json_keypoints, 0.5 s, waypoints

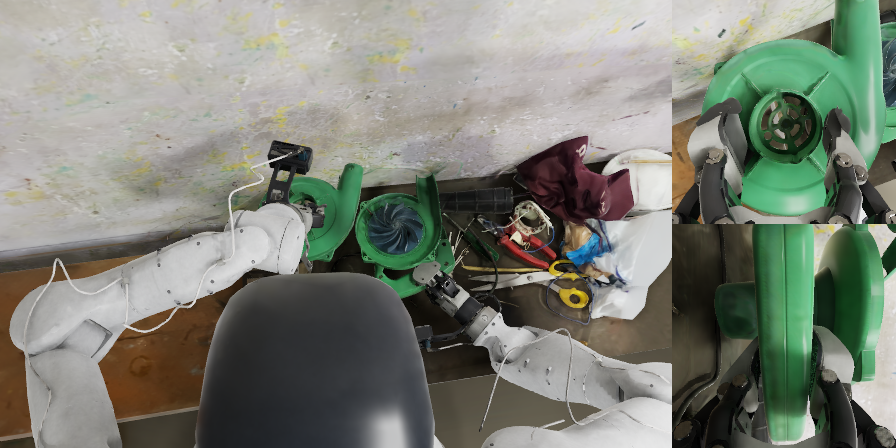R 400 -214 101, 73 68 -6, 7 2 100, 32. L 477 14 296, 58 -18 -79, -28 -96 1, 63. Camera 56 -31 1208, 39 -2 -92, -6 -100 -1
{"right": {"points": [312.7, -295.8, 108.5, 398.1, -214.1, 75.2, 401.6, -213.2, 127.4]}, "left": {"points": [407.6, 35.8, 390.7, 465.6, -26.1, 296.1, 489.3, 53.9, 295.1]}}

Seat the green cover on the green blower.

{"right": {"points": [312.7, -296.3, 109.8, 399.2, -214.1, 93.2, 400.4, -213.8, 113.7]}, "left": {"points": [403.5, 36.7, 387.0, 465.0, -9.0, 292.3, 479.2, 30.8, 291.7]}}
